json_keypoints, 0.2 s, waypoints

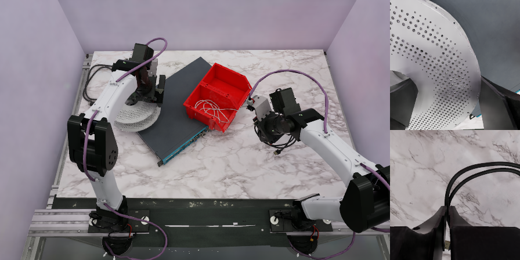R 265 -190 107, 37 33 -87, 66 -75 0, 6. L 399 218 133, 39 -4 -92, -11 -99 0, 77. Camera -164 45 948, 48 0 -88, 0 -100 0
{"right": {"points": [220.4, -229.8, 210.8, 256.6, -180.3, 106.8, 273.9, -199.9, 106.8]}, "left": {"points": [352.1, 222.5, 243.4, 393.6, 169.6, 132.7, 404.1, 266.3, 133.2]}}

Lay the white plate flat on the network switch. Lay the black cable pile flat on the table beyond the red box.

{"right": {"points": [282.9, -259.6, 209.0, 328.5, -215.6, 106.6, 339.6, -232.3, 106.3]}, "left": {"points": [383.0, 196.3, 237.5, 427.5, 161.8, 127.7, 434.7, 217.8, 127.6]}}
